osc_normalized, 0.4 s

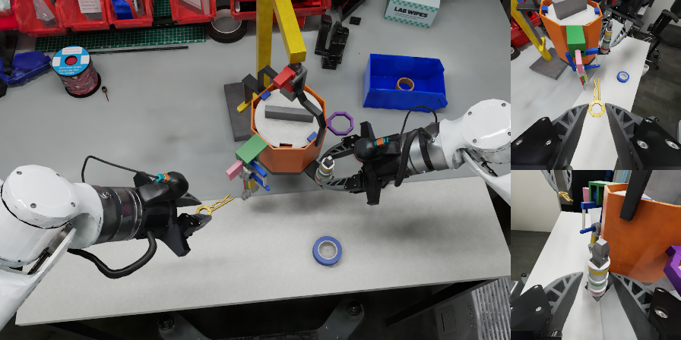R 443 -106 159, 14 78 -60, 99 -10 10, 40. L 362 119 203, 29 -57 -77, -88 -48 2, 24. Camera 94 51 899, 44 -4 -90, -8 -100 0

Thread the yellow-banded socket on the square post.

[0.000, -0.004, -0.008, 0.003, 0.001, 0.002, 0.05, 0.000, 0.000, 0.000, 0.000, 0.000, 0.000, 1.00]
